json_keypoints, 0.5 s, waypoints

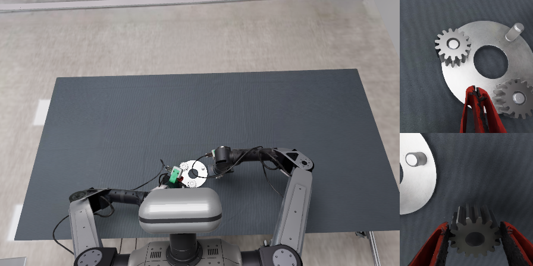R 351 -130 85, 0 1 -100, 17 -99 -1, 42. L 341 45 55, 55 -41 -73, -48 -87 12, 0. Camera 74 -44 1205, 40 0 -92, -3 -100 -1
{"right": {"points": [351.0, -131.0, 205.0, 346.3, -99.6, 85.2, 356.5, -160.7, 84.8]}, "left": {"points": [275.5, 94.2, 143.0, 336.1, 36.3, 56.5, 345.8, 53.6, 54.1]}}

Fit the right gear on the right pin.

{"right": {"points": [364.6, -107.9, 223.9, 361.9, -84.9, 104.0, 369.1, -129.6, 103.8]}, "left": {"points": [271.7, 101.0, 134.4, 334.9, 39.0, 52.8, 345.2, 55.9, 50.4]}}
